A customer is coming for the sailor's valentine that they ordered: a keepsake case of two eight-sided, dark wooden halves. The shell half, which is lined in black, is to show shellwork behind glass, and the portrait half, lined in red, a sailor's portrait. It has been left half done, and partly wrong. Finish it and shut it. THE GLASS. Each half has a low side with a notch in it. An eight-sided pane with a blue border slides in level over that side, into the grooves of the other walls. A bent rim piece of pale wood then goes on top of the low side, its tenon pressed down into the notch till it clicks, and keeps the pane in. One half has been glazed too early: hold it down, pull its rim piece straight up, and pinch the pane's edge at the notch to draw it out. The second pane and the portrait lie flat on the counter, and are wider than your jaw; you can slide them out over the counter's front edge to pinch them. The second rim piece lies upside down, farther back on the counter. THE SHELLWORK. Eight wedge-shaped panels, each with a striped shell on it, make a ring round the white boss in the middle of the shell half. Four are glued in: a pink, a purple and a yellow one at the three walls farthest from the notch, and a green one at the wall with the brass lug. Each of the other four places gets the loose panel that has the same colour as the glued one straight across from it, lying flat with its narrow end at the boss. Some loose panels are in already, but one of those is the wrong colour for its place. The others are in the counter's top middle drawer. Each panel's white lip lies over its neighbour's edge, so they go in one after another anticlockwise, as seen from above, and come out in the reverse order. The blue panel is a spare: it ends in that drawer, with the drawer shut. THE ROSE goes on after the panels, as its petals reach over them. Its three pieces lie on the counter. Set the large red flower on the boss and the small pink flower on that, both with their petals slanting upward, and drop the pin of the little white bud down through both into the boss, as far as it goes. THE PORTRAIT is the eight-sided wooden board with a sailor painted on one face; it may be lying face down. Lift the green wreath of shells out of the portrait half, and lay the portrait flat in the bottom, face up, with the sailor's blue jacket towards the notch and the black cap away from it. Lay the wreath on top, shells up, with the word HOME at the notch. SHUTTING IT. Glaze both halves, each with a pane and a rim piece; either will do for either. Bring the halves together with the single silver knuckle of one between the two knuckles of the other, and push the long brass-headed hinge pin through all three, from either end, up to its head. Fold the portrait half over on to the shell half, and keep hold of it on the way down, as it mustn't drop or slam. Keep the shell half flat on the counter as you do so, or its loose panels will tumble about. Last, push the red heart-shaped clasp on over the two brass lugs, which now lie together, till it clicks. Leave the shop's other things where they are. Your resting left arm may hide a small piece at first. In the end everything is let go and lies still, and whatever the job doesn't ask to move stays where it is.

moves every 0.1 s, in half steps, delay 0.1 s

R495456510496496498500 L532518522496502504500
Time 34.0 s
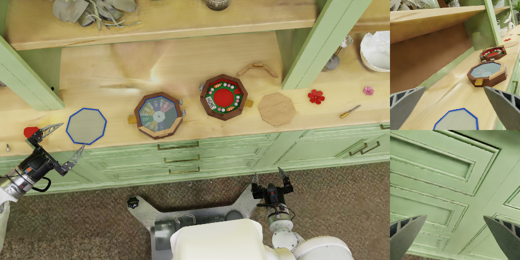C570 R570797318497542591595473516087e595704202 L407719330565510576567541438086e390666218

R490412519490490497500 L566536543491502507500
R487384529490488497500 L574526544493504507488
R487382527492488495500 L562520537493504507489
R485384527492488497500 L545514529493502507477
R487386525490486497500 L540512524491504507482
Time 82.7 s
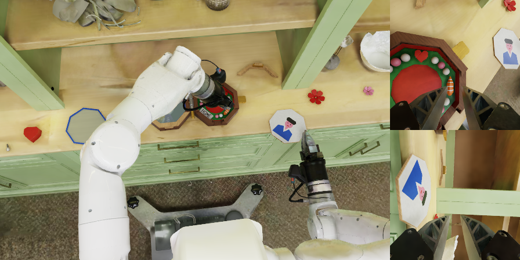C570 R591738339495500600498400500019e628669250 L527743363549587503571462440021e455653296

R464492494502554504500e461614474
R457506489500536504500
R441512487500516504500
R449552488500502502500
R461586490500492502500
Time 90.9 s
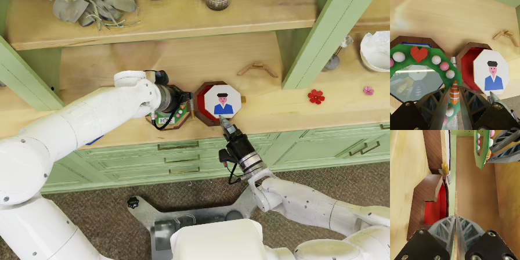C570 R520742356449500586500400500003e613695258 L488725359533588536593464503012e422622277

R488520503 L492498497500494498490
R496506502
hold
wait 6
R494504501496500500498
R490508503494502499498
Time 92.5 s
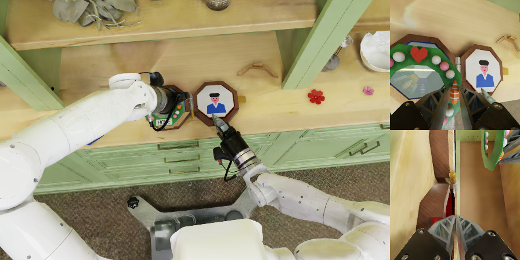C570 R515746357446504584500400505003e611697260 L486725358532587537592463507012e419624275

R504514502490500499498
R504518500490502497498
R504522500488502497498
R504522500488500499498
R506520499492500499497
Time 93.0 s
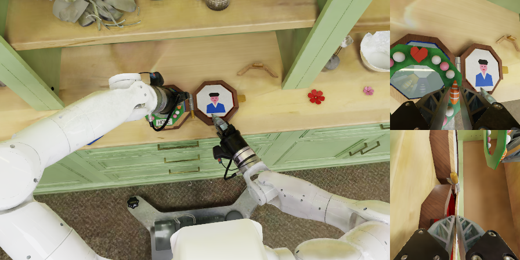C570 R515746358446509584500401511004e611696261 L486725358532587537592463507012e419624275

R506516499494502497497
R506516499494502497497
R506516497
R506516499
R506516499
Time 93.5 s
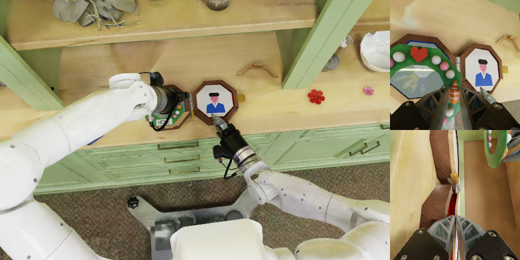C570 R515747358446510584500401512004e612695261 L486725358532587537592463507012e419624275

R506516499
R506516499
R506516499496500498514
R506516499496500498505
R506510499
R502504498
hold
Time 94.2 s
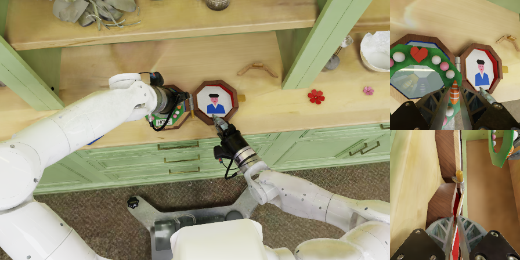C570 R516749358446512584499401514007e612695261 L486725358532587537592463507012e419624275

hold
hold
R500502500492500499500
R500504500482500498500
R498494502482500500500
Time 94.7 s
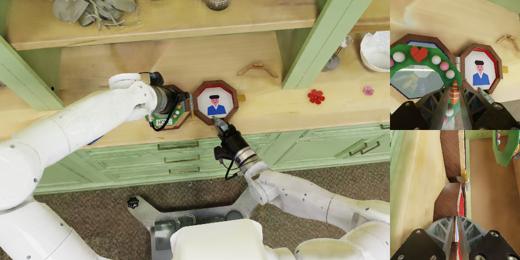C570 R516751357447517583498402519007e613694261 L486725358532587537592463507012e419624275

R497488506484500500500
R497492506482500498505
R497490506482500498505
R499492506482500500505
R500494504482502500500
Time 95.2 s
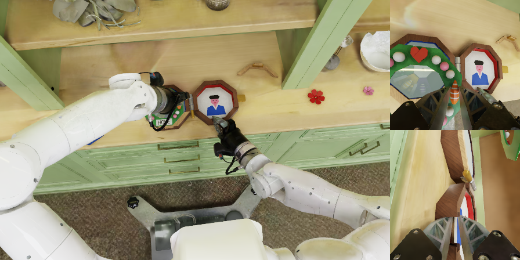C570 R516751357447533578497407537011e615690262 L486725358532587537592463507012e419624275

R500494498490500499500
R501492490
R502492486
R500494484
R500492480
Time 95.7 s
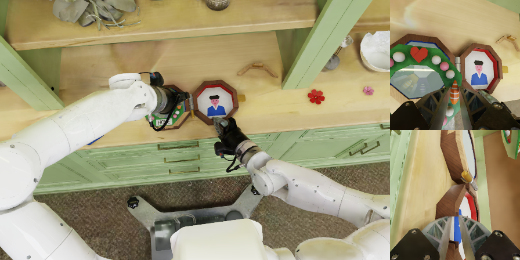C570 R516751355447538576496410543013e617687262 L486725358532587537592463507012e419624275

R500490478
R500492478
R500494486
R501494490
R501492488
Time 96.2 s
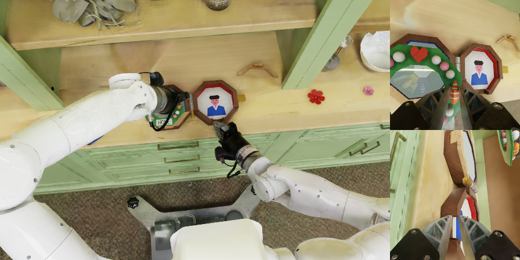C570 R516749351447538576496410543013e619686261 L486725358532587537592463507012e419624275

R502492486
R499494488
R499494492
R499494492
R500496496
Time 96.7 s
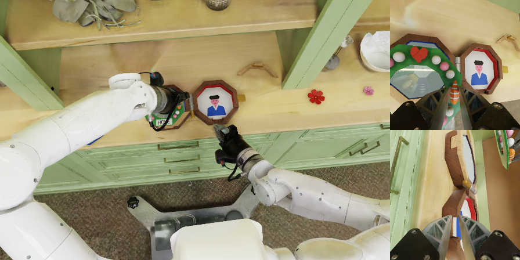C570 R517748348447538576496410543013e620684259 L486725358532587537592463507012e419624276

hold
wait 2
R509474473497500506500 L541508515498500502490
R518452446493500511500 L581514529494498503490
R540452466479500528500 L609518534493500505490e571548566
R558460500469500541500 L607520536493500505490e570564562
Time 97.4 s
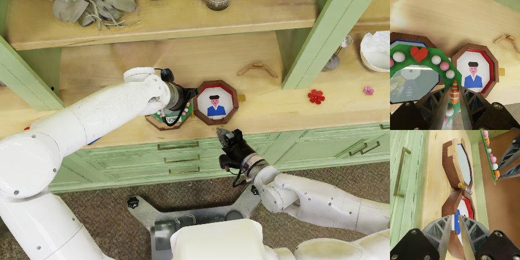C570 R519743341444539573503413548013e624677256 L496727362530589535593465510012e427626282

R579464529469502543496 L611522534494498501490
R579474529467500543500 L611520534494498503490
R581482529464504536489 L609520534493500505490e602568543
R581484531461506530492 L609520532494500503490e611576534
R573478528456510519500 L580530521494498501490
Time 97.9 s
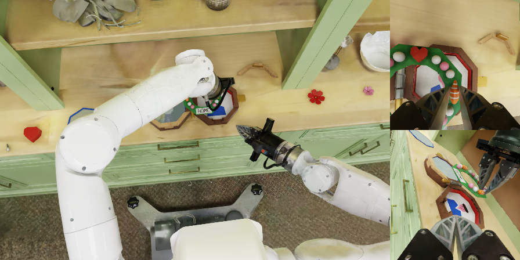C570 R536737344430537561533442574000e630660251 L521731372524592530595471513012e448640294

R575474530451512509500 L551538512
R567468529449512506500 L519544506e522554504
R567468531451512505500 L506546501e502556502
R555470526459510504500 L505530494
R547472527467510504500 L502512496
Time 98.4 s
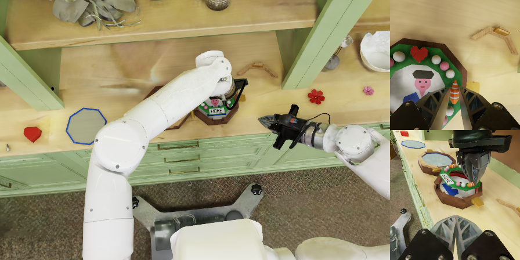C570 R554734348431557545545486588000e631653249 L530740374523593529595472514012e459653297

R528480519477506504500
R518484516488504503500 Le494528499
R505488509 Le494528499
R499492508 L504502496
R496494504
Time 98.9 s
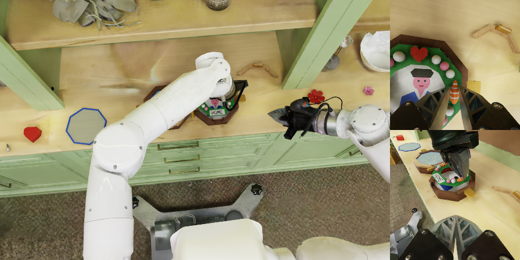C570 R560731351432563538549500587000e630655251 L530741374524593528595471515012e459657296

R498494502 L498498504
R498494502
R498494502
R498496502
hold
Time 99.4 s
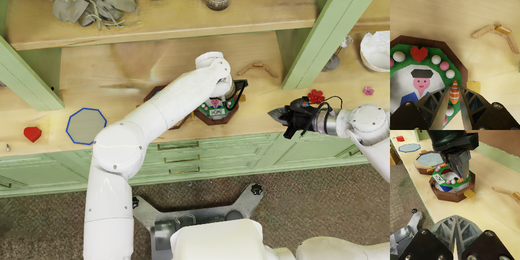C570 R559731351432562538549500587000e630655251 L530741374524593529595471514012e459657296

hold
hold
L502504502
L504508504502502500490
L506512501
L502516498e498524498
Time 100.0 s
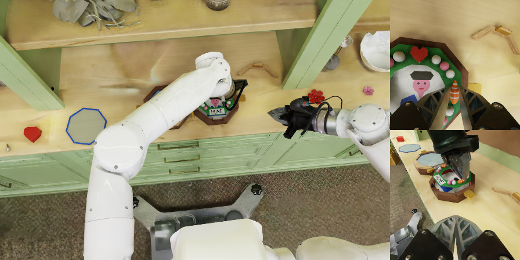C570 R559730351432562538549500587000e630655251 L530742375524593529595471514012e459658296

L502514498e498528498
L504514496
L502514498
L502512500
L502514500
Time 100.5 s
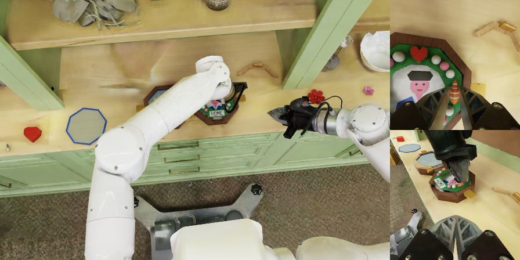C570 R559730351432562538549500587000e630655251 L530745374524593529595471514012e459662296

L502514500
L502514498
L500514500
L502516500
L500514500
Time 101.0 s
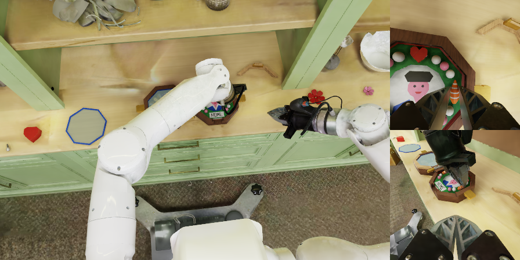C570 R559730351432562538549500587000e630655251 L530749375524593529595471514012e460663296

L500508498
hold
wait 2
L502502500500500500514
L502502500500500500506
hold
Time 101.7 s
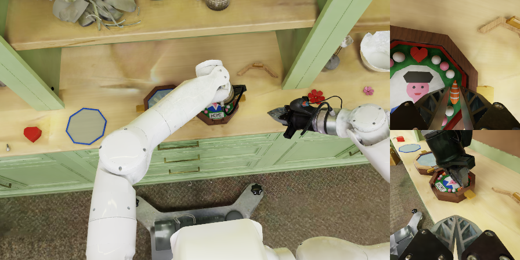C570 R559730351432562538549500587000e630655251 L530750375524593529595471514016e460664296

hold
hold
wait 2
L500480500
L500460500
L500438502
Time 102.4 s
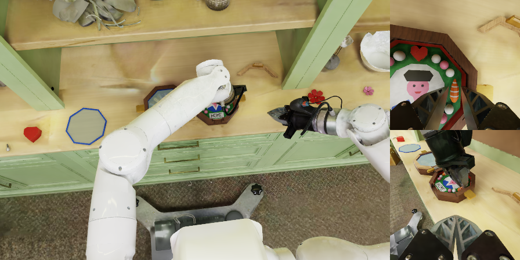C570 R559730351432562538549500587000e630655251 L530748374524593529595472514018e460663296

L500430502
L483444494502516502500
L464460484504532504500e444490496
L436484477507544507500e422498492
L431498470507552507500
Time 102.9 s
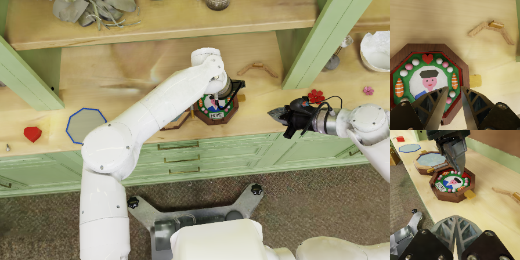C570 R559730351432562538549500587000e630655251 L526736372526593527596474497018e452658296

L421508467507556509500
L421504469507556509500
R457506511500494500500 L421506467507554509508
R413514521500488500500 L425504468507554509508e454436483
R390512526502484502500 L417504467509558513506e460434482
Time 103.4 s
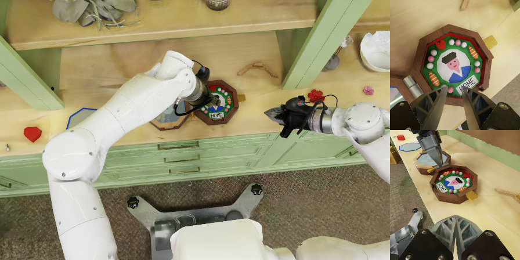C570 R554732352431563536547501588000e629659254 L509737363532593518583481448022e435654292

R394510529502486502500 L411504466508560515500
R396508531502488502500 L410508462509562513500
R394512529502486500500 L410508462509562513500e476440479
R394514527500486500500 L413508464507556513500e484444480
R392512526500486502500 L419506469507554513500
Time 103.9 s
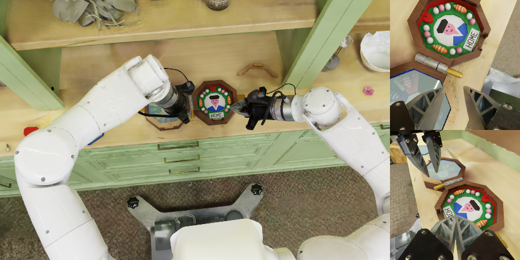C570 R526735358427562527535500594000e619675270 L490739355531595509545494411026e427641287

R394510527500486500500 L433506472505544511500
R396510527500486500500 L444504476505536509500
R396508529500486500500 L466502484504524504500
R396510529500486500500 L477500491502512502500
R398514527500488500500e408516554 L490498497
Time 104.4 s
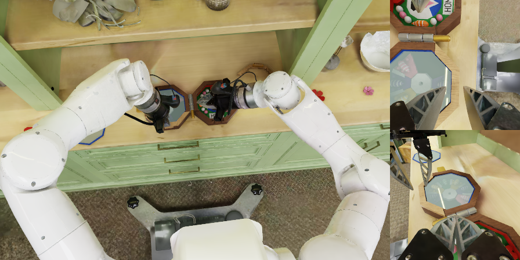C570 R499737365423562517522500597000e600684286 L476740349526596503514500401026e424635284

R405520526500488498500e404512548
R423522522500490500500
R440518520500492500500
R464518514
R477512510500498498500
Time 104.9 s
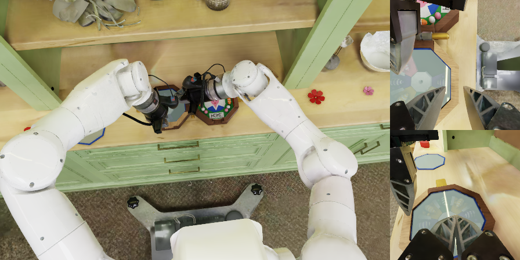C570 R478741370422561510513501599000e580685296 L475740349526597503512500401026e424635284

R493508505
R500506502
R504504502
R504504500
R502504500
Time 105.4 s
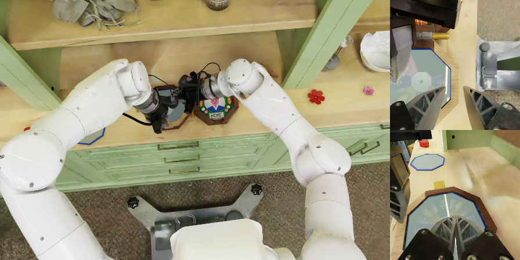C570 R476742370422562510513501599000e577685298 L475740349526597503512500401026e424635284

R502504500
R502504500
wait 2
R502508500 L500504500
R504512502 L502506500
R504516500500498500500 L502508500
R502516498 L502508500
R502516498 L502508500
R502514498 L502506502
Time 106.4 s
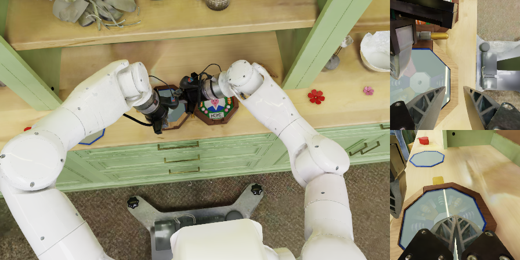C570 R477745371422562509512500599000e576685298 L476741349526596503512500401026e424635284

R500508498 L502510502
R500504498 L502514502
L502514500
L502514500
L504514502
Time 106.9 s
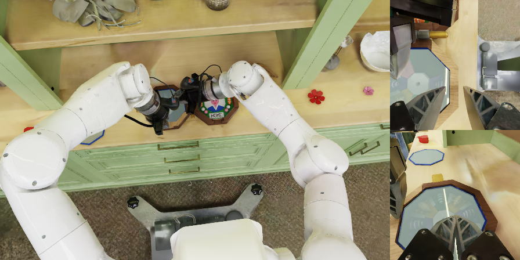C570 R478746371422562509512500599000e576686298 L476743349526596503512500401026e424637284

L504512502
L502512502
L502514502
L502512500
L502510500
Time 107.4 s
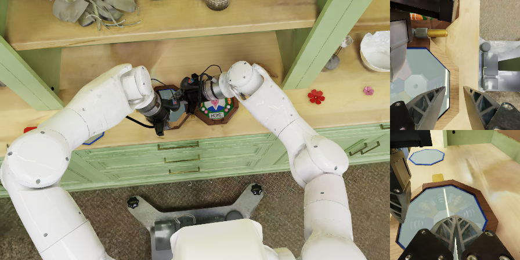C570 R478746371422562509512500599000e576686298 L477746349526596503512500401026e425638285

L502510502
L502510502
L500510502
L500506500500498502474
L500504500500498502474
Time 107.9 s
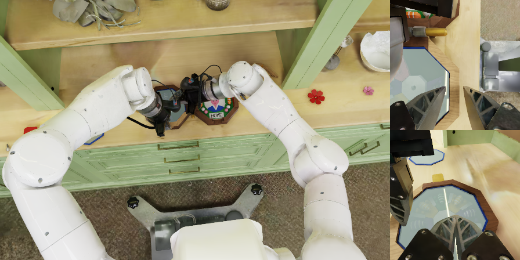C570 R478746371422562509512500599000e576686298 L477748349526597503512500401020e425639285

L500500500500500500487
L500500500500500500487
L500500500500500500487
hold
R500506500
R500514500
R500514500
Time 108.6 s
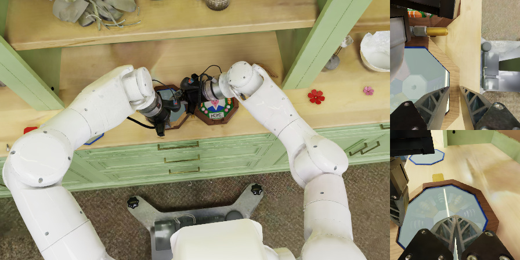C570 R477747371422562509511500599000e575686298 L477748349526597504513500401014e425639286

R500510500
R502510500
R502514500
R504516500
R506518499
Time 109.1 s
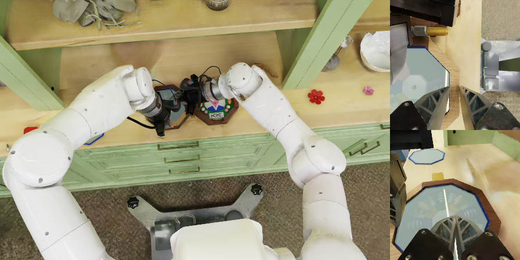C570 R477748371421561509511499599000e574686298 L477748349526597504513500401014e425639286

R506518497
R508518497
R508520497
R508522497
R508522497
R508524497
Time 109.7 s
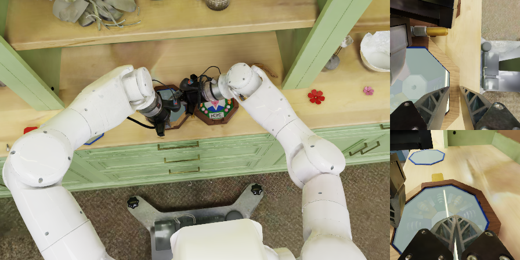C570 R476748371421560509511499599000e574686298 L477748349526597504513500401014e425639286

R508524497
R510524497
R511524495
R511522495
R511524495
R511524495
R511526495 L500494500
R511526495 L500488500
R511526495 L500478500
